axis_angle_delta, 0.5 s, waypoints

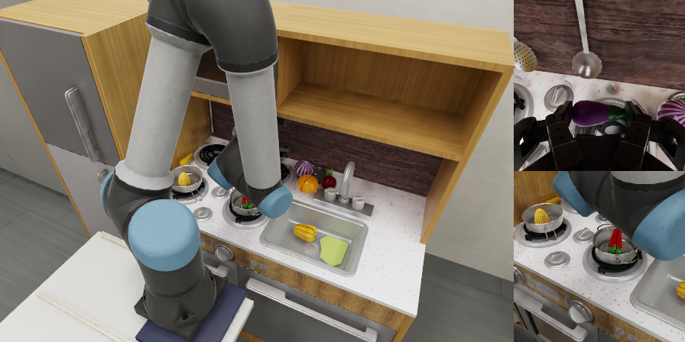R 504 19 72, 65 15 -74, 18 -98 -5, 62. Camera -283 -314 715, 69 33 -64, 43 -90 0

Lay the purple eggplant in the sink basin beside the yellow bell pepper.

position: -18.1 -15.6 -0.2; rotation: -0.13 0.96 -0.26 28.2; gripper: 2.2
